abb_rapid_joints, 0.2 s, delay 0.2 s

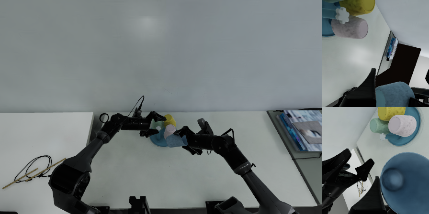R joints 24 65 -60 26 49 54, 256 -109 283, 48 56 -68, -45 -50 -74, 73. L joints -24 93 -76 -67 50 -14, 342 -15 275, 24 -84 -48, 25 -42 87, 82. Camera -100 -2 940, 64 -3 -77, -3 -100 1
T_ROB_R: MoveAbsJ [24.2,64.7,-59.7,26.5,48.8,53.6], vmax, fine, tool0;
T_ROB_R: g_MoveTo 73.1;
T_ROB_L: MoveAbsJ [-23.8,93.2,-76.1,-67.2,50.1,-13.8], vmax, fine, tool0;
T_ROB_L: g_MoveTo 81.7;

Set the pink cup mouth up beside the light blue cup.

T_ROB_R: MoveAbsJ [36.2,62.6,-61.2,7.0,54.1,55.9], vmax, fine, tool0;
T_ROB_R: g_MoveTo 54.8;
T_ROB_L: MoveAbsJ [-27.2,98.3,-88.7,-51.1,53.8,-10.3], vmax, fine, tool0;
T_ROB_L: g_MoveTo 83.1;
